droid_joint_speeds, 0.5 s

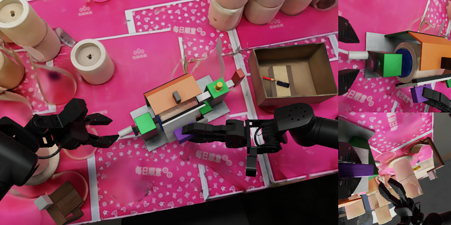R joints -49 -66 96 -100 27 -29 -20, 347 -63 162, 30 92 -23, 41 9 91, 24. L joints -67 69 -80 -111 45 37 -45, 413 164 168, 5 -58 -82, -97 -21 9, 50. Camera 213 28 1021, 24 -6 -97, -25 -97 0

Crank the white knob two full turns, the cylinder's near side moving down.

[0.03, -0.15, 0.02, -0.22, -0.02, 0.07, 0.05, 1.00, 0.00, 0.00, 0.00, 0.00, 0.00, 0.00, 0.00, 0.54]
